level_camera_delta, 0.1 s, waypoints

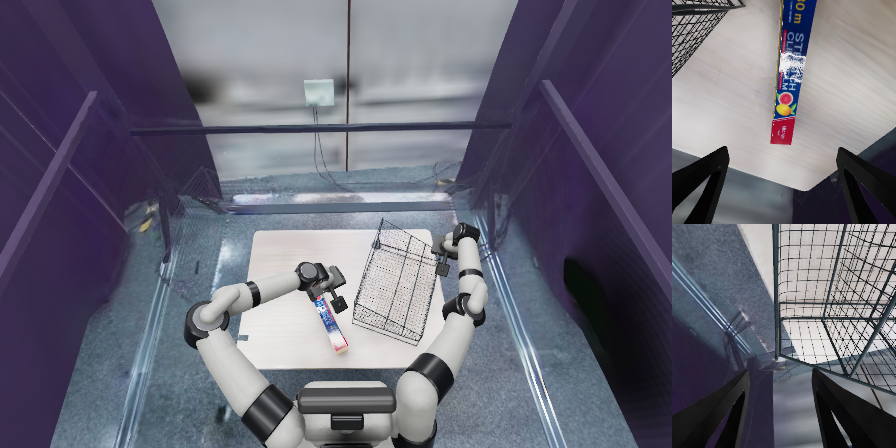R 385 1152 658, 9 96 26, -95 0 32, 47. L -57 1090 486, -8 99 13, -86 0 -51, 82. Camera 1323, -1 82 57, 100 2 0

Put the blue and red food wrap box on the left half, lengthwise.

R500500501500499499501 L500545500496496498501
